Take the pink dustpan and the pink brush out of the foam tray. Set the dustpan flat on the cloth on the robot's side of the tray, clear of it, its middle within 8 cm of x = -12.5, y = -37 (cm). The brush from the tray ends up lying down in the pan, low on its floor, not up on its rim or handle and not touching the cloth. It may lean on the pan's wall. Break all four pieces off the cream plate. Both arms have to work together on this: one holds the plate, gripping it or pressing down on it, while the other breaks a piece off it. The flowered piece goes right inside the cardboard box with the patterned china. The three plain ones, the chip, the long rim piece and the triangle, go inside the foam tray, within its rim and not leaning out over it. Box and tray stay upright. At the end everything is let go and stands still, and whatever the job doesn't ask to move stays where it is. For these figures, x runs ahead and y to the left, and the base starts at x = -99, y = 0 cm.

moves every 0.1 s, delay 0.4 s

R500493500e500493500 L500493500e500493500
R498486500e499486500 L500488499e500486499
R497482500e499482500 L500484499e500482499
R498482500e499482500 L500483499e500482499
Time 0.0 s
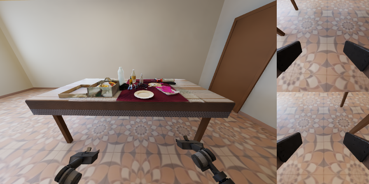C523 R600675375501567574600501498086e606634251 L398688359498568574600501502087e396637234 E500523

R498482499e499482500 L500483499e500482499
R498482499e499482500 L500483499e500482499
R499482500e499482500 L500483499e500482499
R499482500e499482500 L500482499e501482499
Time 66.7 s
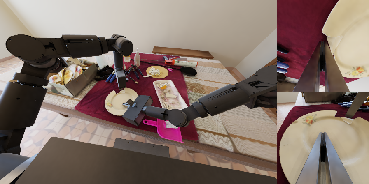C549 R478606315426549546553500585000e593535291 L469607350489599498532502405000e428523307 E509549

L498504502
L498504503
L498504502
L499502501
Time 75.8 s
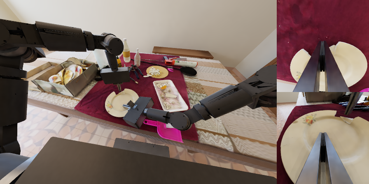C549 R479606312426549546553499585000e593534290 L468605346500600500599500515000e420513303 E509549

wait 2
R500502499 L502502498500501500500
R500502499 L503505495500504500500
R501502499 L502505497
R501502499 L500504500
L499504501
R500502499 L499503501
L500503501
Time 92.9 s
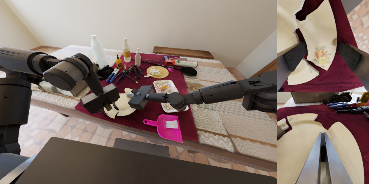C549 R478602335425549544551500586000e597535293 L453606307500600500424500434058e386526310 E509549

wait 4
L496499497
L493498493
L494480495
L496463497
L494459501500498500490
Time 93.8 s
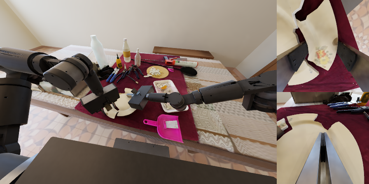C549 R478602335425549544551500586000e597535293 L452606307500600501424501435058e385526310 E509549

L490462505500497500490
L482468512500485498490
L476471518499473497490
L472474522499470497490
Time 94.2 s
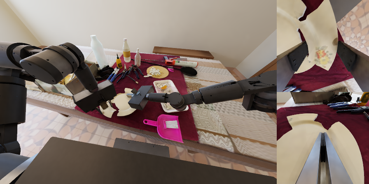C549 R478602335425549544551500586000e597535293 L450594305500600500426500433058e382522307 E509549

L470475524499470497490
L469476525499470497490
L469477525499470497490
L468480525499470497490
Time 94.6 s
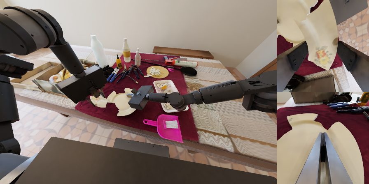C549 R478602335425549544551500586000e597535293 L442583311503600500446502416058e375518302 E509549

L468483526499470497490
L464486528500471496490
L460487530501471495490
L457491532503472495490
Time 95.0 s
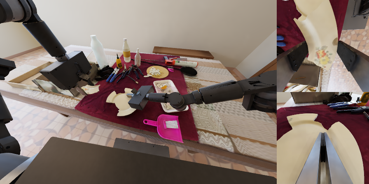C549 R478602335425549544551500586000e597535293 L429573321508600501489502401058e365517296 E509549

L454495534504472495490
L452498535504472495490
L451501536504472495490
L451502536504472495490
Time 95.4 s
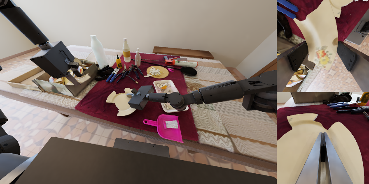C549 R478602335425549544551500586000e597535293 L410567335513599507537502407058e356520290 E509549

L451502535504472495490
L455505531503473495490
L459507528503474495490e493503493
L462517520502485498490e491507493
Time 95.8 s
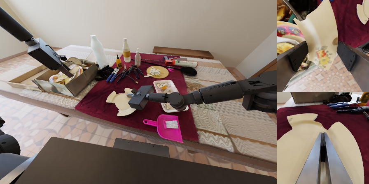C549 R478602335425549544551500586000e597535293 L389566350515597519572503431058e350524285 E509549

L465525512501497500490
L481517506
L495505501
hold
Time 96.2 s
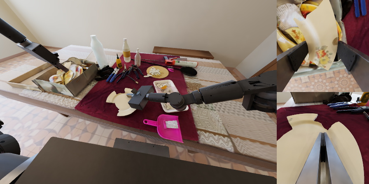C549 R478602335425549544551500586000e597535293 L371570362512595529591501459058e346527283 E509549

hold
hold
hold
L501510504500502500490
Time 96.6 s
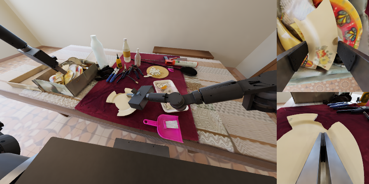C549 R478602335425549544551500586000e597535293 L366575363512595528591500459058e345530282 E509549

L501521507500504500490
L501525508500505500490
L501525508500505500490
L500518505
L500511501
L500508500
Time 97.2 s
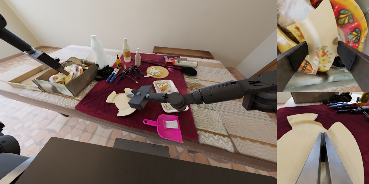C549 R478602335425549544551500586000e597535293 L366581365514595528589501454058e344532283 E509549

L500508500
L500505500
hold
hold
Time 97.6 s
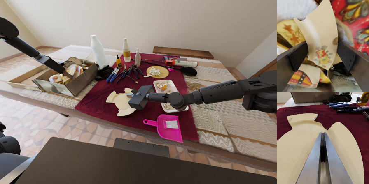C549 R478602335425549544551500586000e597535293 L367587366514595527588500452058e344534283 E509549

hold
L499500499500500500514
L499500500500500500511
hold
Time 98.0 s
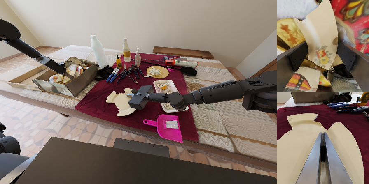C549 R478602335425549544551500586000e597535293 L367588367515595528588500452058e343535283 E509549

hold
hold
hold
L501479499
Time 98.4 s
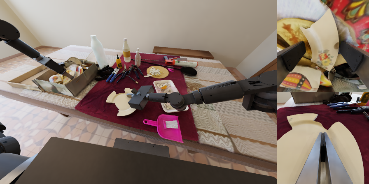C549 R478602335425549544551500586000e597535293 L366588367515595528588501453070e343535283 E509549

L501458499
L514451493501500500460
L526454485500500500460
L537471475500501500460
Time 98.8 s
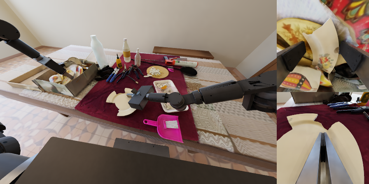C549 R478602335425549544551500586000e597535293 L366587367514595527588500453069e344534283 E509549

L545490467500501500467
L548498464500501500486
L549499463
L550500462
